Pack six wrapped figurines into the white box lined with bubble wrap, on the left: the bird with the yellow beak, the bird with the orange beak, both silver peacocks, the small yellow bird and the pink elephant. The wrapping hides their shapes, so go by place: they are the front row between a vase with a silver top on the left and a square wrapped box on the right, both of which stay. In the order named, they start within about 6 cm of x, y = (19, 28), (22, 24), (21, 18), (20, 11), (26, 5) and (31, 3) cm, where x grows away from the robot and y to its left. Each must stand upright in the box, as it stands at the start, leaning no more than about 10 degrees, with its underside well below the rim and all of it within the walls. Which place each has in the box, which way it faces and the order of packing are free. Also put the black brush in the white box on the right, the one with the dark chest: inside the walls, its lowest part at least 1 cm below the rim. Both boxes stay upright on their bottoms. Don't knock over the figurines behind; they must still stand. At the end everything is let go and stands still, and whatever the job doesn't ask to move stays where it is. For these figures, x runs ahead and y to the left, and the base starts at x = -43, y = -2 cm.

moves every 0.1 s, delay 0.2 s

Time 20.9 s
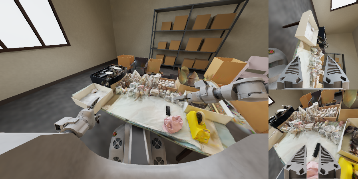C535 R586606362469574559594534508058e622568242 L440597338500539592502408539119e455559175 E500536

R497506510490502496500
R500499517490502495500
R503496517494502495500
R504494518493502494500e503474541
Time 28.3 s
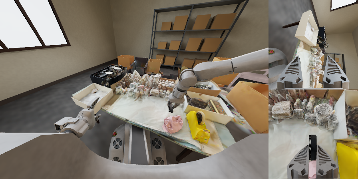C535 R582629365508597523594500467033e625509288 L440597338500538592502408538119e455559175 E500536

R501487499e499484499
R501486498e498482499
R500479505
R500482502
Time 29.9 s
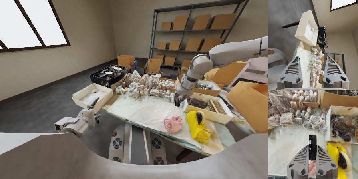C535 R591612363508597523594500467033e628499279 L440597338500538592502408538119e455559175 E500536

R509497499
R512499498
R514498500
R514498500501501501500
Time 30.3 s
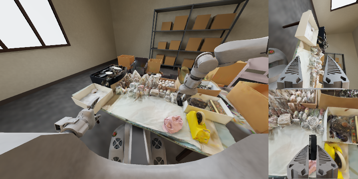C535 R596610362509597522594499466033e629500276 L440597338500538592502408538119e455559175 E500536

R514499499
R513498499
R513498500
R512498500
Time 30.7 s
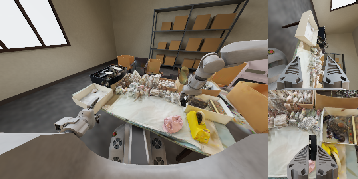C535 R602610361508597522594500465033e631502273 L440597338500538592502408538119e455559175 E500536

R512499500500501500500
R513498500
R514499499
R513499499
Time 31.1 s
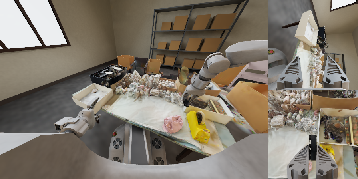C535 R608610360509597522594499465033e632503270 L440597338500538592502408538119e455559175 E500536

R513499499
R514498499501501500500
R514498499
R512498500
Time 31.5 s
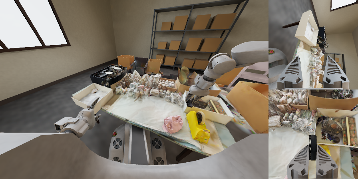C535 R613611360509597522593499464033e632505268 L440597338500538592502408538119e455559175 E500536

R511499500
R513499499
R514499499500501501500
R513498500
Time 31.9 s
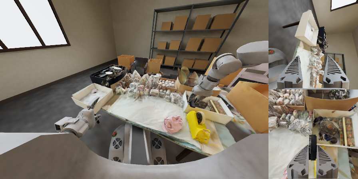C535 R619611359509597522593499464033e633507265 L440597338500538592502408538119e455559175 E500536

R514499499
R514499499
R513499499
R512499499501501500500
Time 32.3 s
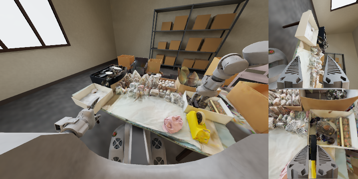C535 R624611358509597522593500463033e633508264 L440597338500538592502408538119e455559175 E500536

R512499499
R513498499
R513499498
R513500499
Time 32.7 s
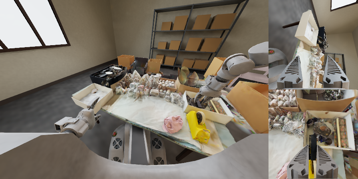C535 R630611357510597523593499462033e633510262 L440597338500538592502408538119e455559175 E500536

R513500499500501501500
R514500498
R514500498e500511498
R511499499e499513498
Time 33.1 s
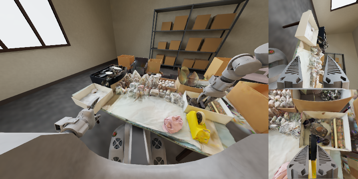C535 R636611356509597522592500462033e633512261 L440597338500538592502408538119e455559175 E500536

R511502497
R513502496500501500500
R513500498
R513499499
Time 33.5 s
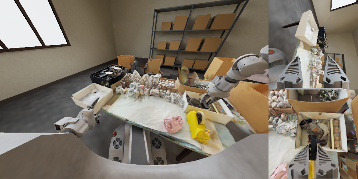C535 R641611356510597522592500461033e633515261 L440597338500538592502408538119e455559175 E500536

R513500499
R514499499
R514499498500501500500e499507502
R512499499e499508502
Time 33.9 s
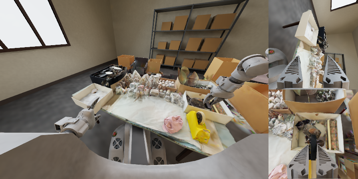C535 R648611355510597523592500461033e633517261 L440597338500538592502408538119e455559175 E500536

R512505494
R512503495
R514501498
R514500499500501500500
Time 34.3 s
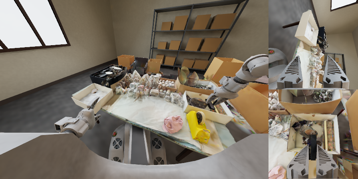C535 R653611354510597523592500460033e633518261 L440597338500538592502408538119e455559175 E500536

R515500498
R514499498
R514499498
R512499498
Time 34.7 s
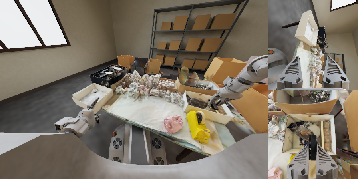C535 R659612353510597522591500459033e633517262 L440597338500538592502408538119e455559175 E500536

R513499498500501500500
R513499499
R514500498
R514500498
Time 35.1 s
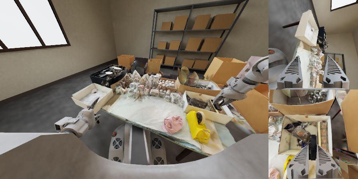C535 R664612352510597522591500459033e633516263 L440597338500538592502408538119e455559175 E500536

R513499498
R511499499
R510499499500501500500
R509499499
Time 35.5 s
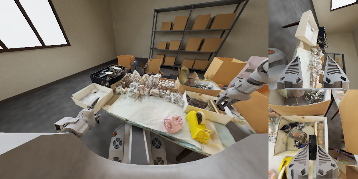C535 R669612351510597522591500459033e633514264 L440597338500538592502408538119e455559175 E500536

R509499500
R507499502
R507498502
R507498502
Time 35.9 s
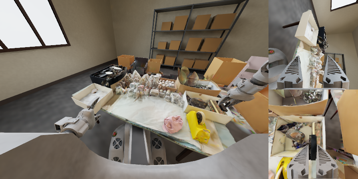C535 R673612350510597522591500458033e633514265 L440597338500538592502408538119e455559175 E500536

R506498502
R506499503
R506499503
R506498502
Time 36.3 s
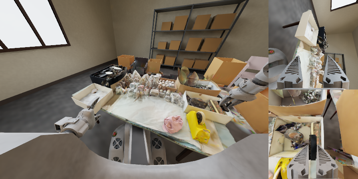C535 R675612350510597522591500458033e633513266 L440597338500538592502408538119e455559175 E500536

R505498502
R505499502
R506499502
R506499502501501500500
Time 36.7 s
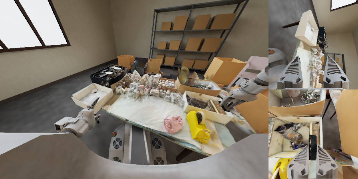C535 R677612350510597522591500458033e633512267 L440597338500538592502408538119e455559175 E500536

R506499502
R505499502
R505498503
R503498503
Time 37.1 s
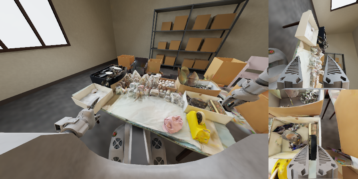C535 R679612349510597522590500457033e633512268 L440597338500538592502408538119e455559175 E500536

R502499503
R501499503
R501498503
R500498503
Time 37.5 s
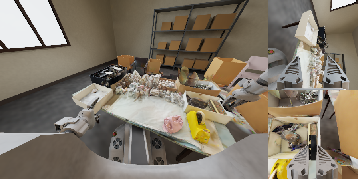C535 R680612349510597522590500457033e633512268 L440597338500538592502408538119e455559175 E500536

R500498503
R500498503
R500499502
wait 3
R500505502
R501511504
R500514503
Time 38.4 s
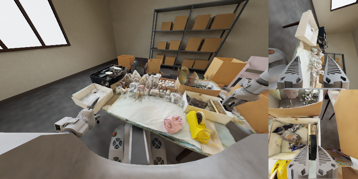C535 R680612350511597523590500457033e632512269 L440597338500538592502408538119e455559175 E500536

R500513502
R500508501
R500507500499499500500
R499508502
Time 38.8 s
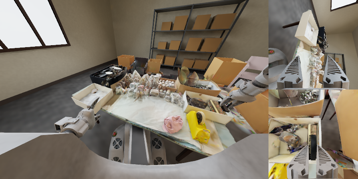C535 R680616352511597523590500457033e632513270 L440597338500538592502408538119e455559175 E500536

R500508501
R500508501
R500508502
R500507501
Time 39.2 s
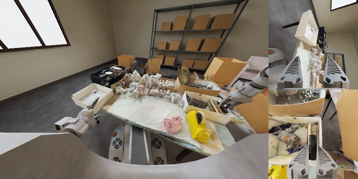C535 R681619353511597522591500458033e632513272 L440597338500538592502408538119e455559175 E500536

R499505500
R499505500
R499505500
R499505500
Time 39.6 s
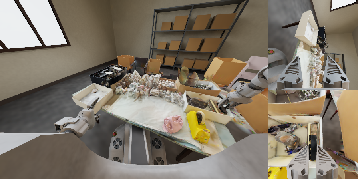C535 R681621353511597522591499458033e632514273 L440597338500538592502408538119e455559175 E500536

R499505501
R499506501
R499504500e500506500
R499504499e500506499
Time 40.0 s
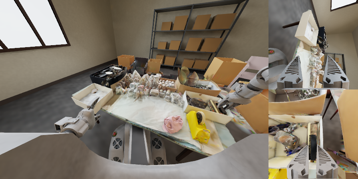C535 R681623353511597522591499458033e632515273 L440597338500538592502408538119e455559175 E500536

R500509492
R499509494
R499507497
R499506499
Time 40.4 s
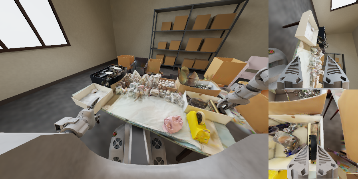C535 R681624354511597522591500458033e632516273 L440597338500538592502408538119e455559175 E500536

R499504500
R499502500
hold
hold
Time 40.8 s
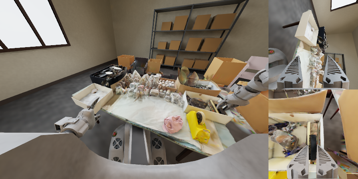C535 R681626353511597522591499458033e631517273 L440597338500538592502408538119e455559175 E500536

hold
R499500500500499501517
R499500500500499500517
R502501498500500499511
hold
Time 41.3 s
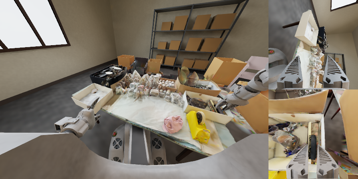C535 R681626354510597522591500459047e631517274 L440597338500538592502408538119e455559175 E500536

R500500499
hold
R499494498
R499488496
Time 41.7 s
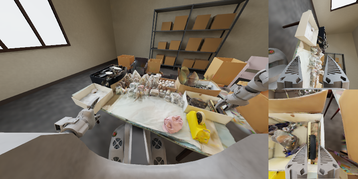C535 R680626353510597523591500458048e632517273 L440597338500538592502408538119e455559175 E500536

R498485496
R498489497
R498490497
R498488495
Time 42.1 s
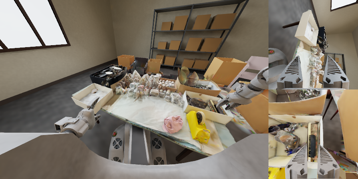C535 R680621353510597523591500459048e632516271 L440597338500538592502408538119e455559175 E500536

R497486495
R497485496
R498490497
R498490496
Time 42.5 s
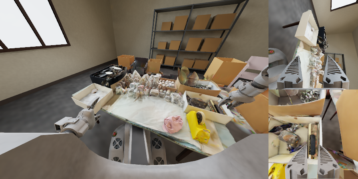C535 R680616352510597523591500458048e632515269 L440597338500538592502408538119e455559175 E500536

R498488494
R497486496
R498486496
R498490496
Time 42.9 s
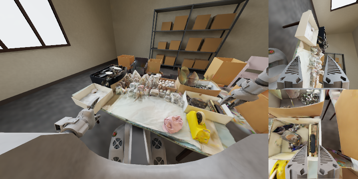C535 R679612351510597523591500458048e633514268 L440597338500538592502408538119e455559175 E500536

R498490496
R498488495e500492499
R498486496e500491498
R498484503
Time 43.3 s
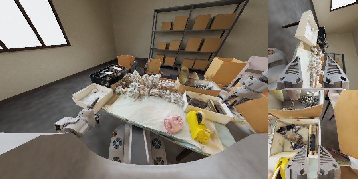C535 R679608349510597522591500458048e633513267 L440597338500538592502408538119e455559175 E500536

R498493500
R498499498
R499500498
R498501497
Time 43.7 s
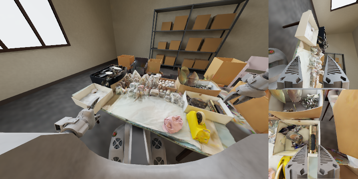C535 R679604349511597523591500458048e633511266 L440597338500538592502408538119e455559175 E500536

R498501497
R498501498
hold
L502501504499503503460
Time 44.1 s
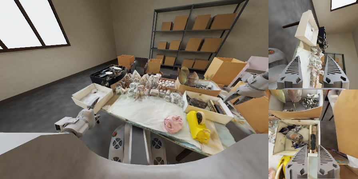C535 R678604349510597523591500458048e633511266 L440597338500538592502408538119e455559175 E500536

L505501509499506506460
L509500513499509507475e456515510
L509501514498509507500e450515512
L508502514498509508500
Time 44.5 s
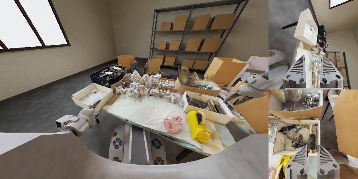C535 R678604349510597523591500458048e633511266 L441598340502540592509409539075e450562177 E500536

L505500509499506505500
L507500509499506505500
L508502511498508507500
L508501514499509508500
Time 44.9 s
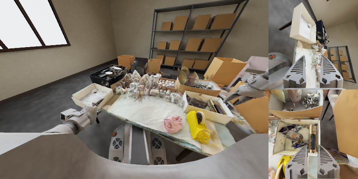C535 R678604349510597523591500458048e633511266 L443598344508543590522411540073e436568182 E500536

L506500510500507506500
L506501510499507506500
L507502511498508507500
L508501514498509508500
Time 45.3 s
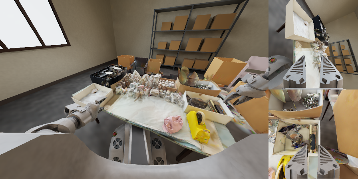C535 R678604349510597523591500458048e633511266 L446600349513546588535415539073e426573190 E500536

L506500510499506506500
L505500510499506506500
L506502511498508507500e469500526
L507501514498509508500e463497531
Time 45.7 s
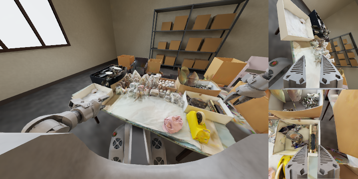C535 R678604349510597523591500458048e633511266 L448600353517549586545419537073e418575198 E500536

L504500510499506506500
L504500510499506506500
L506502511498508507500
L507501513499509509500e466486533
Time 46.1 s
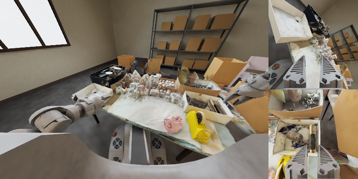C535 R678604349510597523591500458048e633511266 L451601357521552583556424534073e407575208 E500536

L504500510499506506500e470482523
L505501510499506506500
L506502512498508507500
L506502513498509508500e471476535
